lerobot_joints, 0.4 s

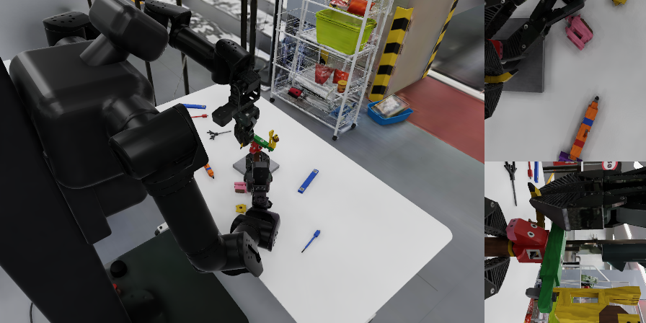R joints -12 -24 47 -69 -26 -32 19, 458 16 76, 61 79 1, 79 -61 -1, 22. L joints -88 28 -103 -98 -15 -7 -78, 420 48 124, 5 8 -100, -17 98 7, 8. Camera -163 -689 924, 45 57 -69, 79 -61 1
{"right_j1.pos": -12.0, "right_j2.pos": -24.5, "right_j3.pos": 46.9, "right_j4.pos": -69.2, "right_j5.pos": -26.3, "right_j6.pos": -32.5, "right_j7.pos": 19.4, "right_grip.pos": 23, "left_j1.pos": -88.0, "left_j2.pos": 27.8, "left_j3.pos": -103.4, "left_j4.pos": -98.4, "left_j5.pos": -14.6, "left_j6.pos": -6.5, "left_j7.pos": -77.9, "left_grip.pos": 8}

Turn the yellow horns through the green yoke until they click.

{"right_j1.pos": -12.0, "right_j2.pos": -24.5, "right_j3.pos": 46.9, "right_j4.pos": -69.2, "right_j5.pos": -26.3, "right_j6.pos": -32.5, "right_j7.pos": 19.3, "right_grip.pos": 0, "left_j1.pos": -88.6, "left_j2.pos": 27.0, "left_j3.pos": -103.9, "left_j4.pos": -95.8, "left_j5.pos": -15.0, "left_j6.pos": -13.2, "left_j7.pos": -76.3, "left_grip.pos": 0}
